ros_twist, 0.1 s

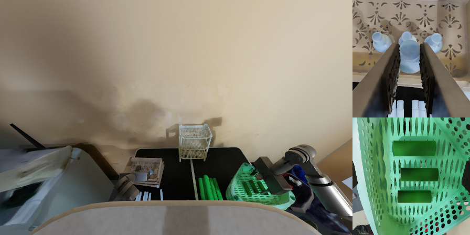R 341 -521 249, 9 0 -100, 100 0 9, 93. L 441 256 188, 58 1 -82, 2 -100 0, 16. Base. Camera 54 -2 947, 83 0 -56, 0 -100 0

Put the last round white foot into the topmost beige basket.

right_twist: {linear: {x: 0.000, y: 0.000, z: 0.000}, angular: {x: 0.00, y: 0.00, z: 0.00}}
right_gripper: {position: 0.092}
left_twist: {linear: {x: 0.122, y: 0.245, z: -0.040}, angular: {x: -0.03, y: 0.00, z: -0.12}}
left_gripper: {position: 0.000}
cmd_vel: {linear: {x: 0.000, y: 0.000}, angular: {z: 0.00}}
